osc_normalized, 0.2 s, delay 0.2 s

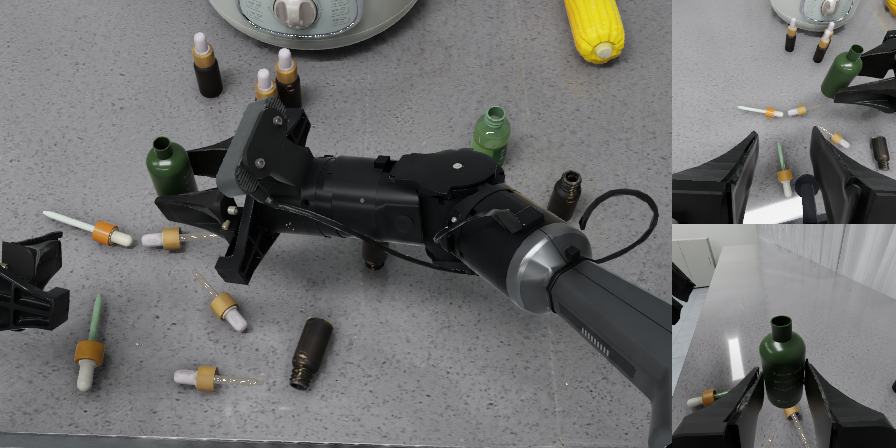R 383 126 123, 25 93 -28, 96 -26 0, 31. L 299 223 167, 70 -18 -69, -23 -97 2, 39. Camera 11 -15 690, 51 4 -86, 3 -100 -2

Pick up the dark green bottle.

[0.000, 0.000, 0.000, 0.000, 0.000, 0.000, 0.58, 0.000, 0.000, 0.000, 0.000, 0.003, 0.003, 0.20]
